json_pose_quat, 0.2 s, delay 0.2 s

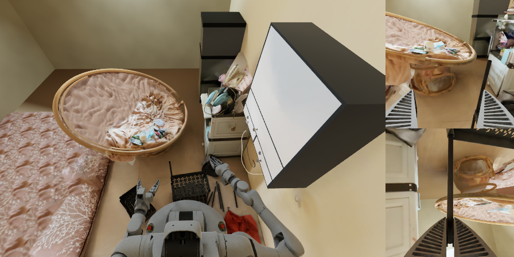R 578 -190 531, 83 45 -33, -43 89 13, 10. L 402 253 551, 92 0 -39, 0 -100 0, 119. Camera -63 -28 1652, 65 -1 -76, -1 -100 1
{"right": {"position": [0.578, -0.190, 0.531], "rotation": [0.548, -0.145, 0.804, 0.182], "gripper": 0.010}, "left": {"position": [0.402, 0.253, 0.551], "rotation": [0.000, 0.834, 0.001, 0.552], "gripper": 0.119}}

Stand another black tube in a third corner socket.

{"right": {"position": [0.564, -0.160, 0.525], "rotation": [0.560, -0.180, 0.797, 0.136], "gripper": 0.000}}
